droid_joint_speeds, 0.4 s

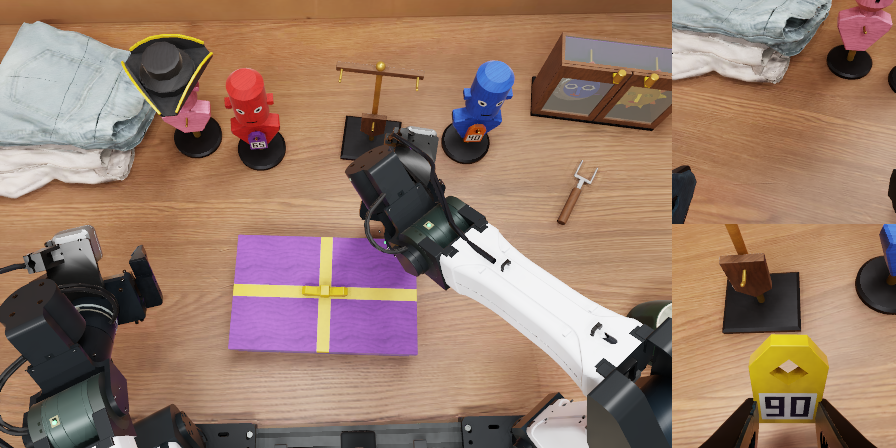R joints 38 91 62 -27 26 41, 358 -63 153, 67 -4 -74, -16 -98 -9, 27. L joints 25 34 33 -34 11 8, 233 321 201, 80 16 -58, 20 -98 1, 91. Camera 34 33 899, 33 -1 -94, -2 -100 0

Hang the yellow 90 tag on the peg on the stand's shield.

[0.11, 0.43, -0.17, 0.97, 0.30, -0.14, 0.76, 0.00, 0.00, 0.00, 0.00, 0.00, 0.00, 0.00]
